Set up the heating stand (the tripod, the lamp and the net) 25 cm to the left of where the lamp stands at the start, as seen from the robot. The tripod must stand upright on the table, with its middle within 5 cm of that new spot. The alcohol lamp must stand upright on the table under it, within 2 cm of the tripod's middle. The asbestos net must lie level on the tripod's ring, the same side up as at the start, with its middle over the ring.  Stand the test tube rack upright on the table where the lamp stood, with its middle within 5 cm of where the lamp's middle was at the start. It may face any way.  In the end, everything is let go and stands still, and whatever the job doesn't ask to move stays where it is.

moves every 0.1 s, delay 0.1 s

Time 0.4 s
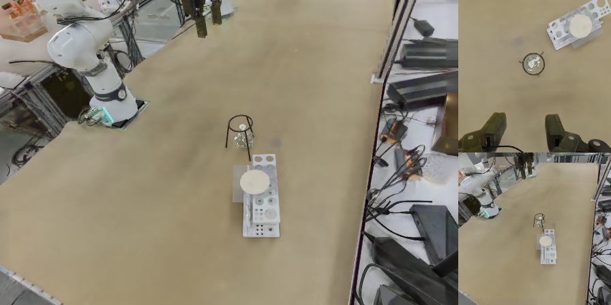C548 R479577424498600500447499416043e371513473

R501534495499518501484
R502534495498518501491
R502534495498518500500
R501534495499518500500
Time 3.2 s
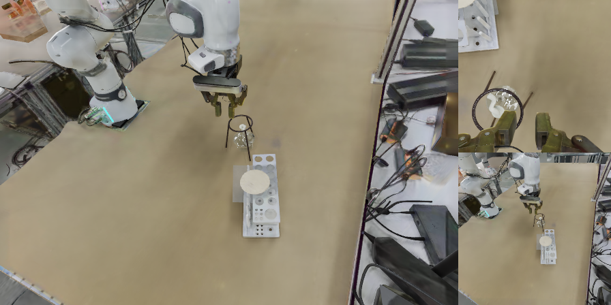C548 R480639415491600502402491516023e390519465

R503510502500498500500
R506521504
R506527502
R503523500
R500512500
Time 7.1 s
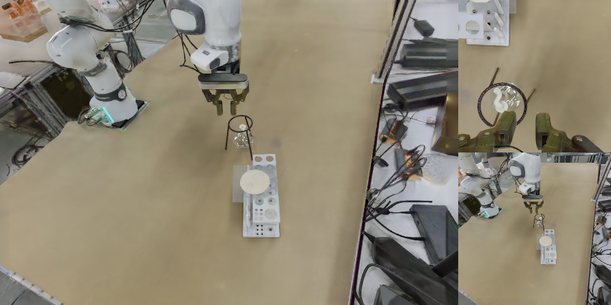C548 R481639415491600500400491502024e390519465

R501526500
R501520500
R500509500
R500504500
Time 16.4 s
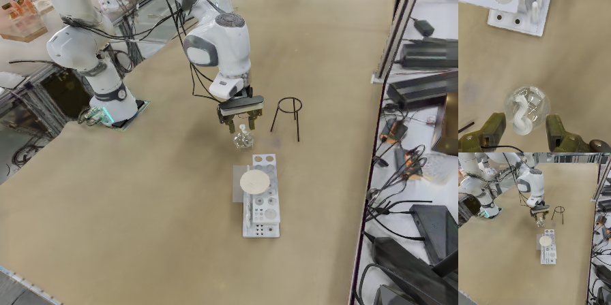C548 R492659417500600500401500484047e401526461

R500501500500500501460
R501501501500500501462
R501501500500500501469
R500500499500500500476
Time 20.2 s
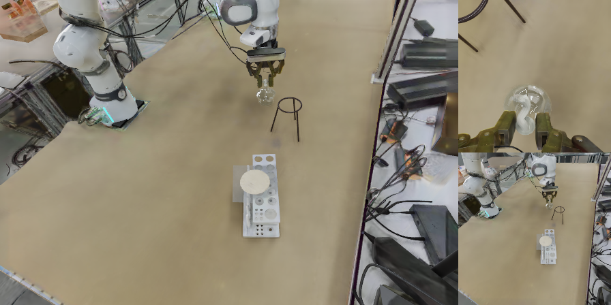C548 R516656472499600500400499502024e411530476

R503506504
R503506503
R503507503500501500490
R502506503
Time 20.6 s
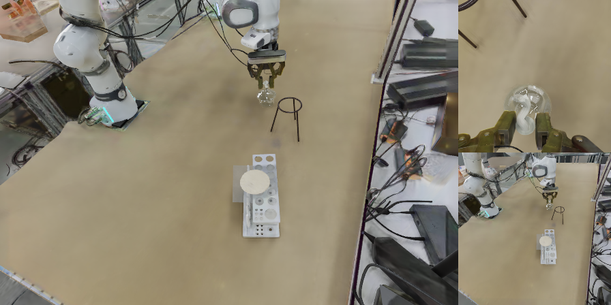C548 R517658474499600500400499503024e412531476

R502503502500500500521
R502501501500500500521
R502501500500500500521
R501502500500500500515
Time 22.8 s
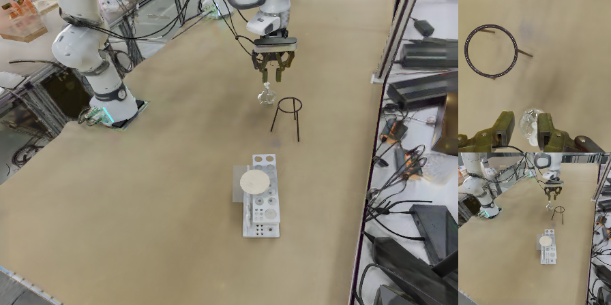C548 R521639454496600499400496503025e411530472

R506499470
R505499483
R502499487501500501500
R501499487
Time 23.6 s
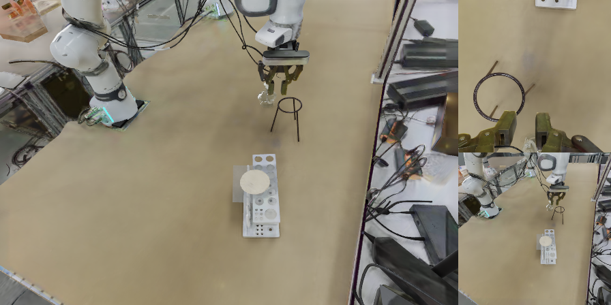C548 R523639437492600500400492502023e417536466

R500499493
R501500494
R501500494500500501500
R501500495
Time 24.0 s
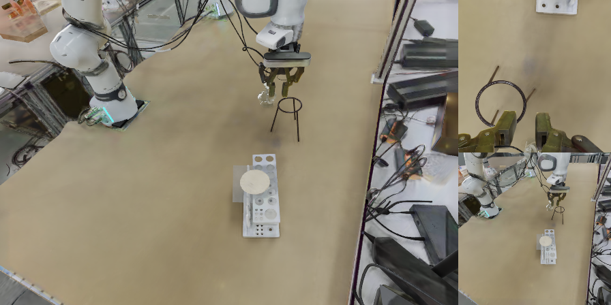C548 R524639434492600500400492502023e417537465

R501499497
R500499498
hold
hold
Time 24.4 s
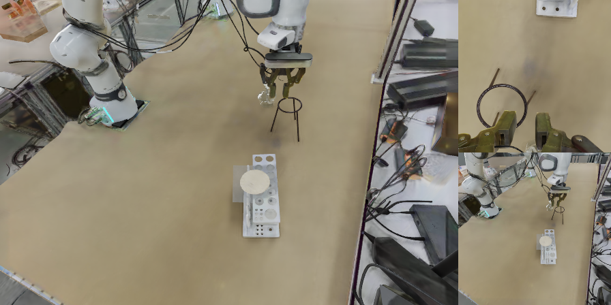C548 R524638433491600499400491502023e418538465

hold
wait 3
R500512501
R500523501501501501500
R501528500
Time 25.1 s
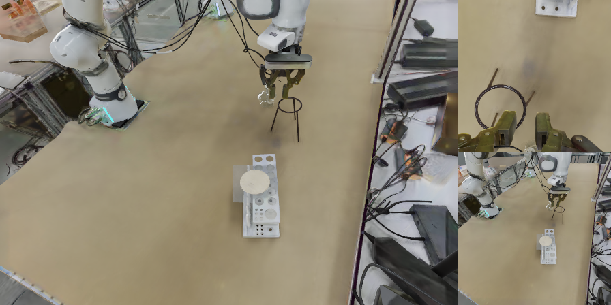C548 R524641433490600500400490502023e418539464

R502524499
R501512501
R500508501501501500500
R500503501500501500477
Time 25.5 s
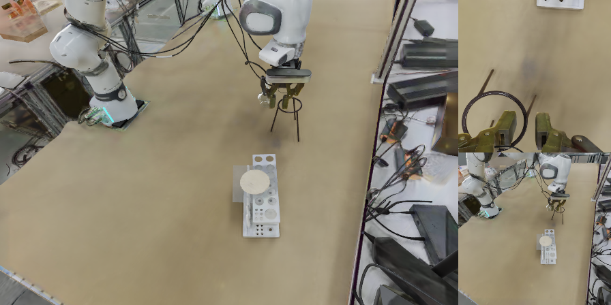C548 R524650433490599501401490503023e421542464

R500502500500501500477
R500500500500500499479
R500500500500500499487
R499500500500500500494
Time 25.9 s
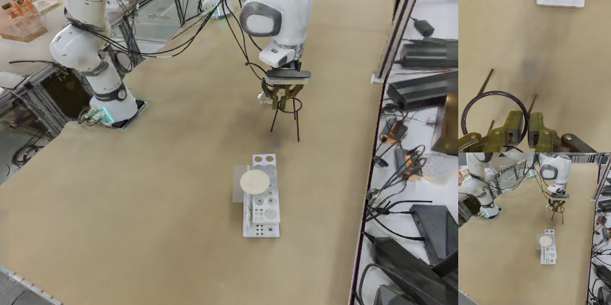C548 R524650433490600501401490503007e421542464

R499500500500500500494
R499488501500500500494
R499476501
R497456506
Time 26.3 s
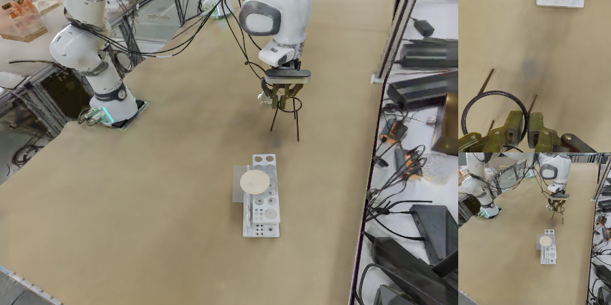C548 R524648433490600501401490503007e420541464

R496446511
R493445519
R491449524
R493465519
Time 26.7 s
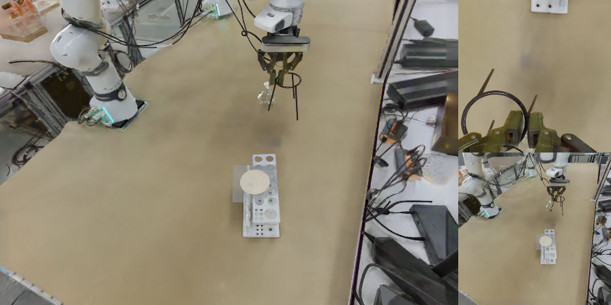C548 R522626439491600501401490503007e414534467

R495476512
R498492502
R500498500
hold
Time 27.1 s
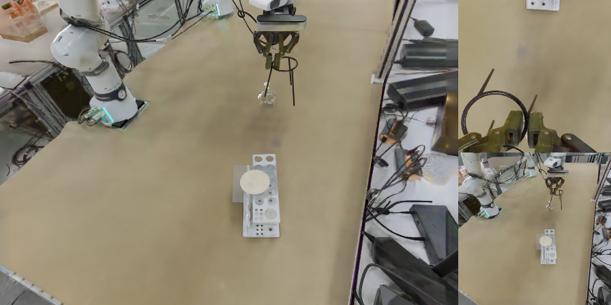C548 R520618443490600501401490503007e410530469

hold
R497499510
R493498521
R489498531
R487498532
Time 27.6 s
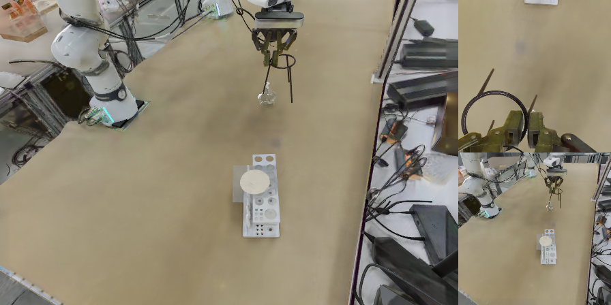C548 R518617450490599501401490503007e409529471

R487499531
R488499532
R488498532
R488499532
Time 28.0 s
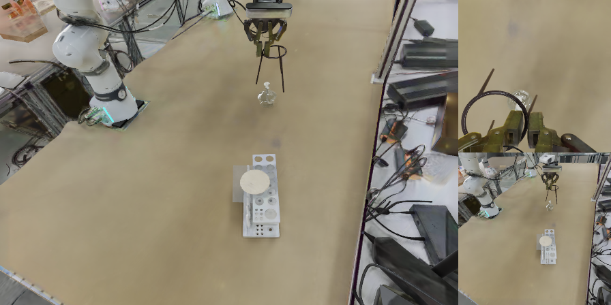C548 R513616464490599501401490503007e403524475

R489509527
R491519523
R495531511
R499534502
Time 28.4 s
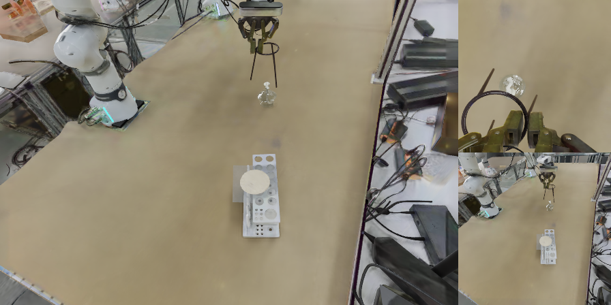C548 R509622475490599501401490503007e400522477

R501535498
R501534499
R500530500
R501525500
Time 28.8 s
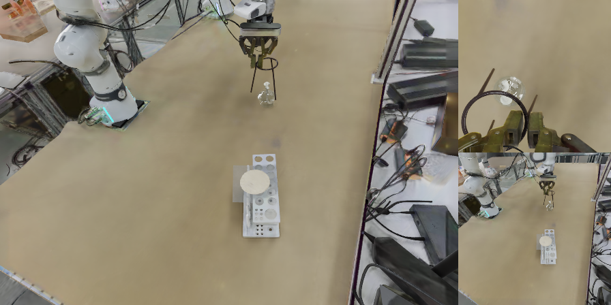C548 R509636475490599501401490503007e403524477

R501520500
R501511500
R500509500
R500509500
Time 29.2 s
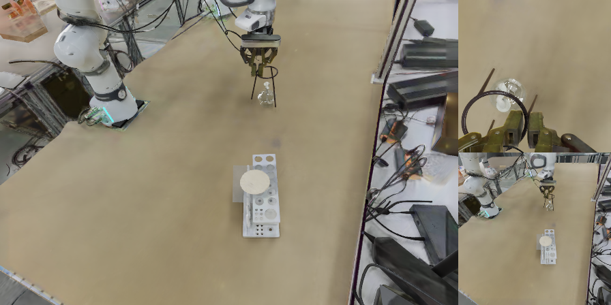C548 R509644475490600501401490503007e406526477

R500511499
R501509499
R501506499
R500506500
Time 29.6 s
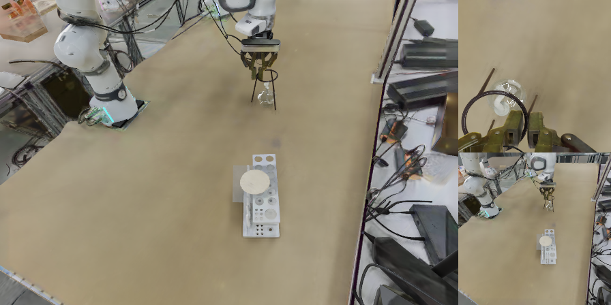C548 R509648475490600501401490503007e407527477

R500508500
R500506500
R501503499500500500514
R501501499500500500511
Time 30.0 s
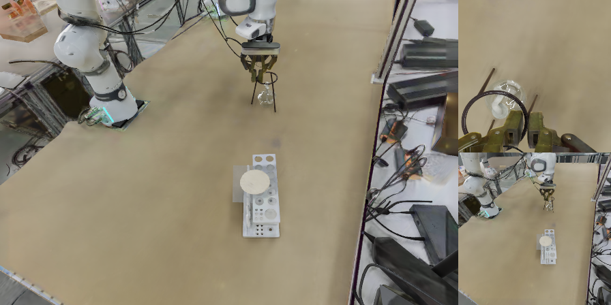C548 R509650475490600501401490503007e408527477

R501500499500500500511
hold
hold
hold
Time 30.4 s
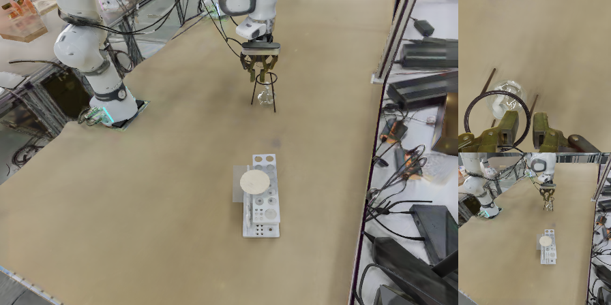C548 R509650475490600501401490503018e407527477

R500488500
R500476500
R494470492501500498500
R489475484502499496500
R484491474504498492500
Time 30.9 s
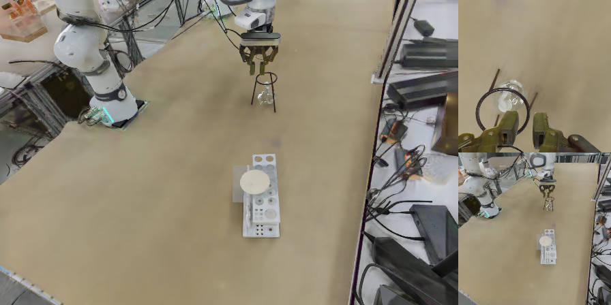C548 R508641473492600501400492503018e403524477

R483499471505497489500
R482503470505497488500
R482501471505497488500
R483500473506497489500
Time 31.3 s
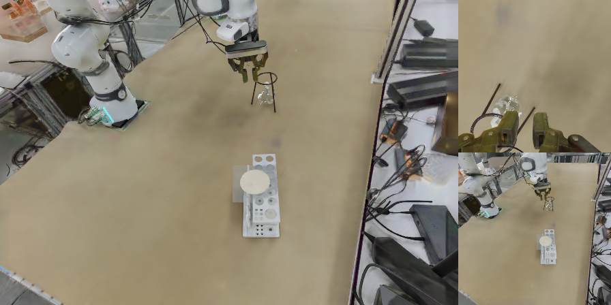C548 R502639460507599508400507499018e391519474

R483501472506497489500
R484501471505497489500
R484500472505497488500
R483500473505496488500
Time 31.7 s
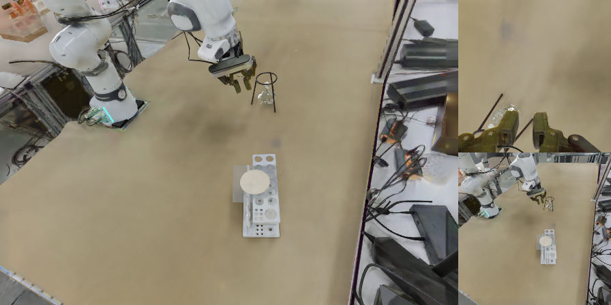C548 R495640447522596516403523495018e383516472

R483500472505496488500
R483500471506497489500
R484500471506497489500
R485499471505497489500
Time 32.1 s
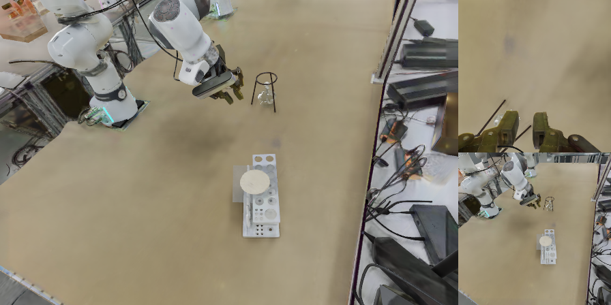C548 R488640434536590525408539493018e379515470

R485500471505497489500
R485501472505497489500
R487502470505497488500
R489502468505497488500
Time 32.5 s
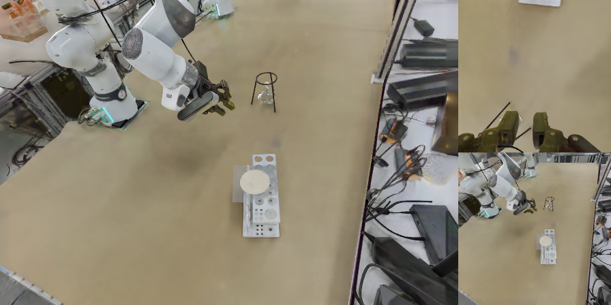C548 R481640421548581533416553492018e378515465

R490502469506497489500
R491503467505497489500
R493503467503498488500
R494504468502499488500
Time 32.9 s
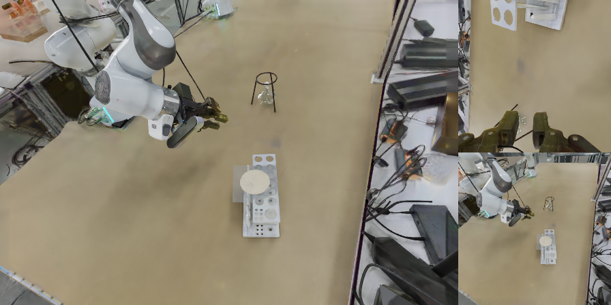C548 R477641407559570540426567493018e383519457

R495504468502499488519
R496504466502499488519
R496505465502499488517
R497505466501499488510
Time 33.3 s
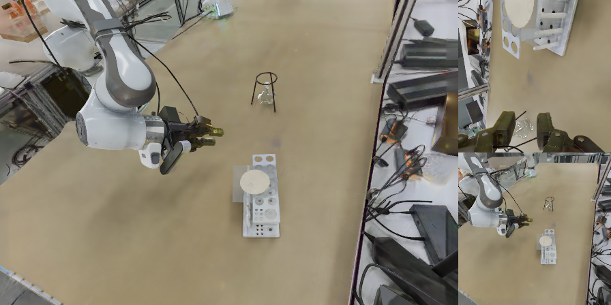C548 R474643393570557543439579494030e388525447

R499505466501500488500
R499505466502500488500
R499506466502499488500
R499506465502499488500
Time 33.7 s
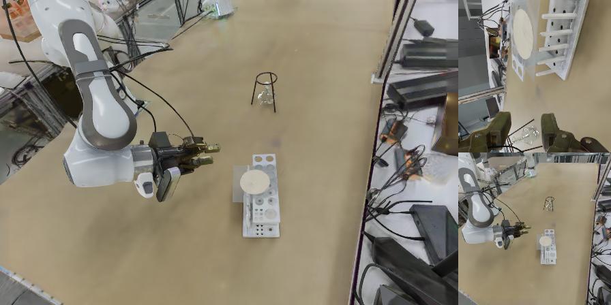C548 R473645379578543545454589495037e392534434

R500505465501500488500
R500505465501500488500
R500505465502499488500
R500505465502499488500
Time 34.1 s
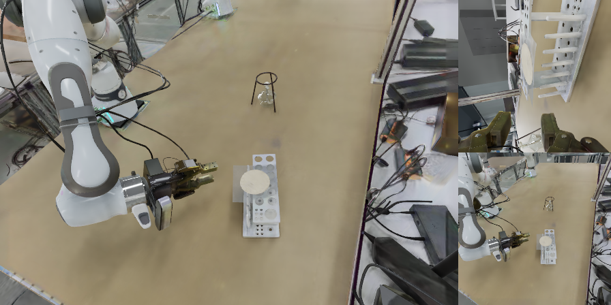C548 R473648364584528546470595497037e392549420

R499506465502499488500
R499504468501500489500
R500503473501500491500
R500502478501500493500
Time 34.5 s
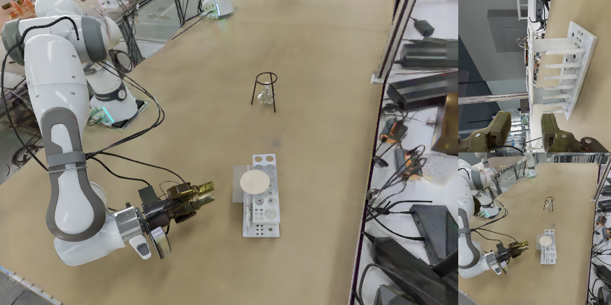C548 R472650351587513547486599499037e389566409

R501501487501499496500
R500500488501500496500
R500500489500500496500
R499501488501500496500
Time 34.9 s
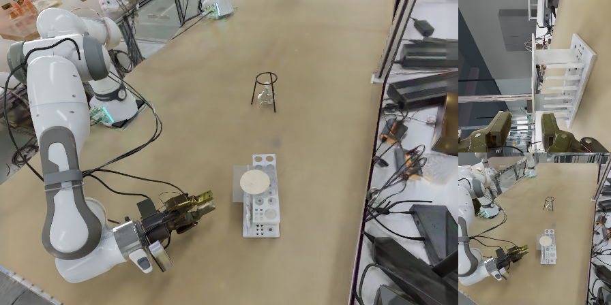C548 R472651345588507548493600499037e386575405

R499501490501500497500
R500500491
R501499492500500498500
R500499492501500497500
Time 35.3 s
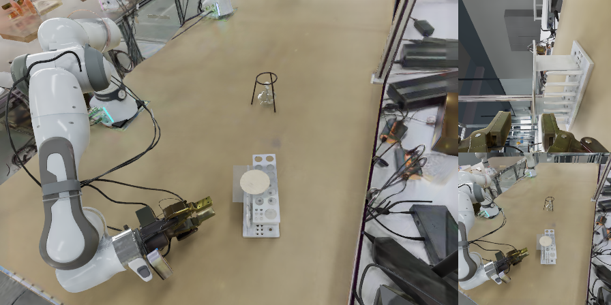C548 R472652342588503548496600500037e384582403

R499501492501500497500
R499500495
R500498498
R501498499
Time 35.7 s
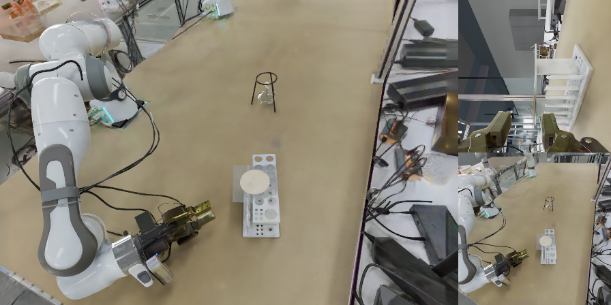C548 R472652340588500548500600500037e383587402

hold
hold
R509505503
R519509507
R529510513
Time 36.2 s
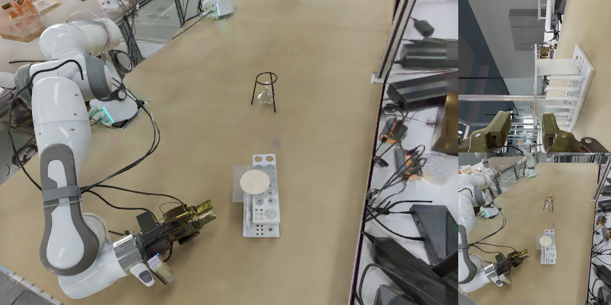C548 R474653341588500548499600500037e384587402

R532506514
R527501513
R523499511
R515499508
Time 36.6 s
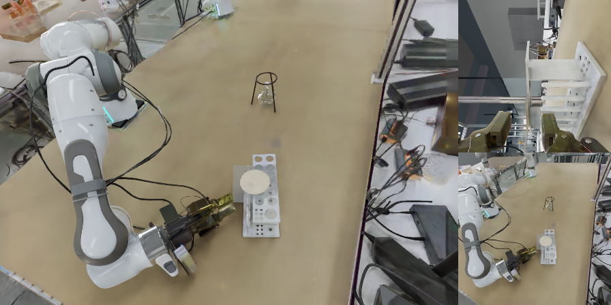C548 R486655347587501549499600500037e390587404

R511500505
R504499501
hold
R500499500500501500464
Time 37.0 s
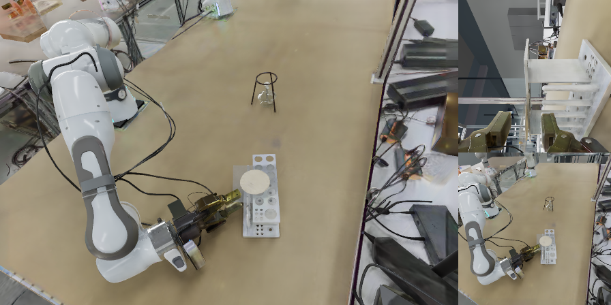C548 R490656349588501548499600500037e392585405

R501500500500501500464
R501500500500501500466
R501500500500500500473
R500500500500500500481
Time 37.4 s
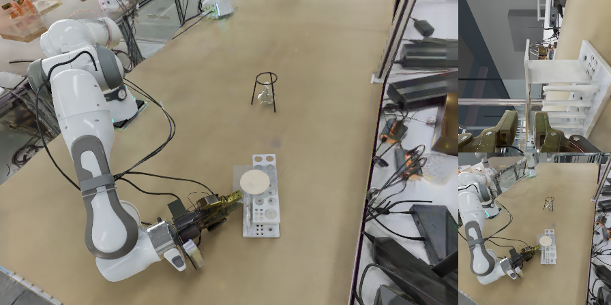C548 R490655349588501548499600500016e392584405

R500500500500500500488
R501488502500500500495
R502476504
R502473506
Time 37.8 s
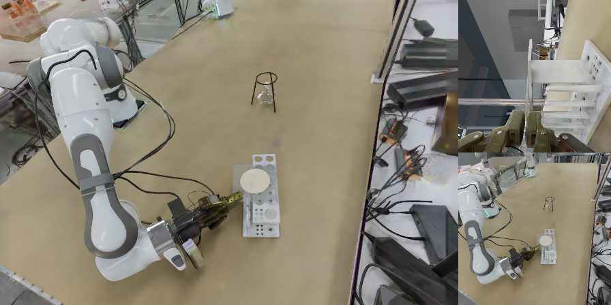C548 R490653349588500548500600500002e392583405

R502481508
R501495506
R500500502
hold
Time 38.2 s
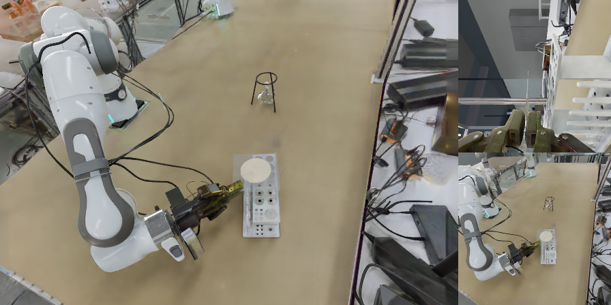C548 R491646351588501548499600500002e392574407

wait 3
R502500511
R504500522
R506499534500499500498
R506498535
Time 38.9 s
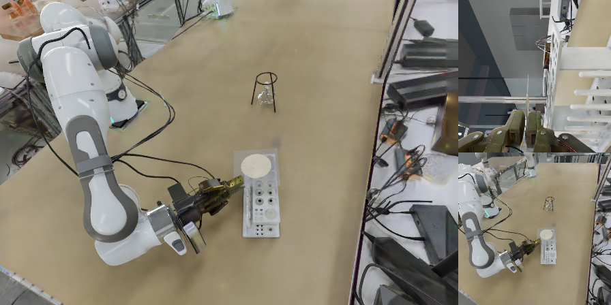C548 R492646357588500548500600501002e393571409

R505498535500499500498
R504499535500499500498
R505499536
R505499536500499501498
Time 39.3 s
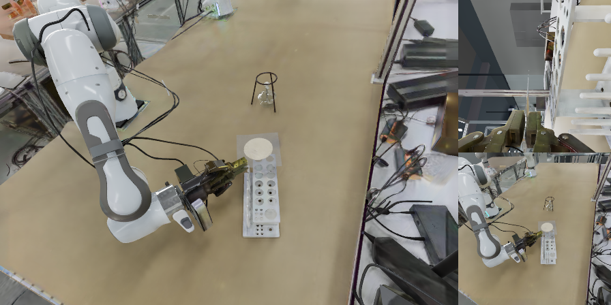C548 R494645372587499550500600501002e395562413

R505498535500499501498
R505498534500499500498
R505499534500499500498
R505499535
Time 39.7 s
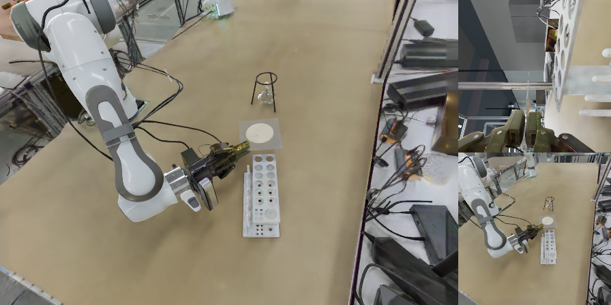C548 R497644387585500552500600501002e396554418

R506498534499499500498
R506498535
R506499535500499500498
R505499535
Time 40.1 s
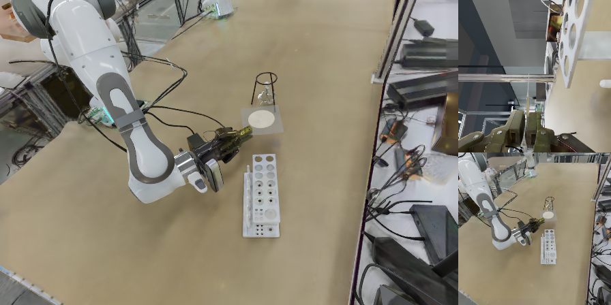C548 R500644401584499554500600501002e398549423

R505498534500499500498
R505498534
R505499535500499501498
R505499535
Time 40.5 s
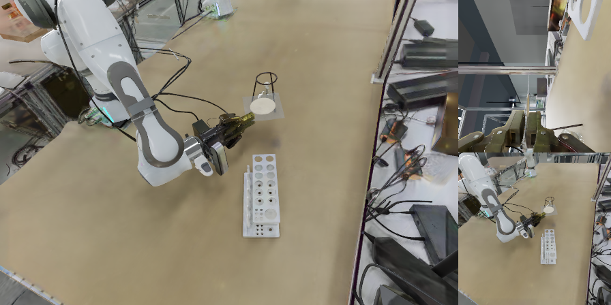C548 R502643416583499555500600501002e399544428

R505498534499499500498
R505498534
R505499534500499500498
R505499535
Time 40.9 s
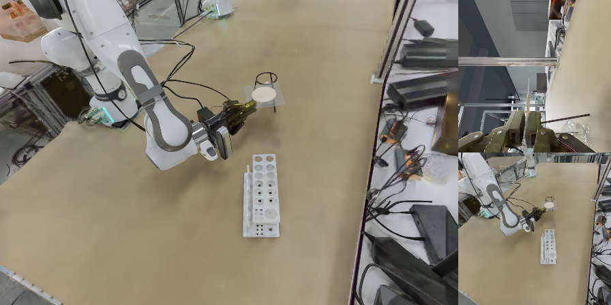C548 R504643431582499557500600501002e400540433

R506498535500499500498
R505499534499499501498
R505499534499499501498
R505498532500499500498
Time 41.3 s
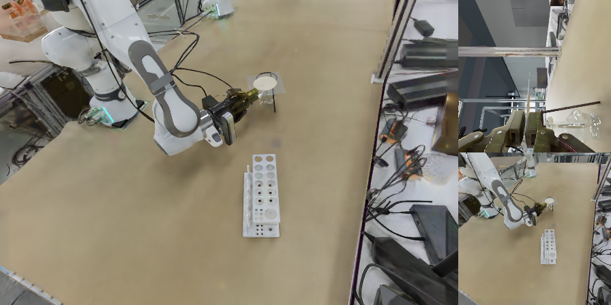C548 R507642446581500559500600500002e402538437

R504498529
R503500519
R501504514
R501506512499499500498
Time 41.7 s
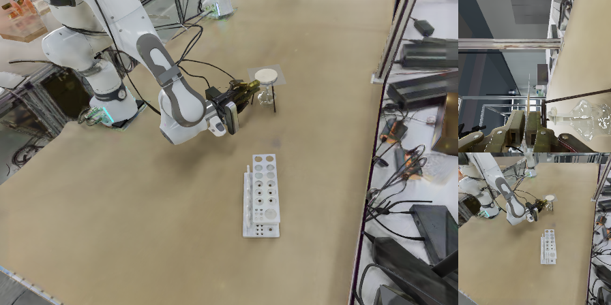C548 R509642456580499560500600501002e403536441

R501508511
R502507509
R502505507
R501504506
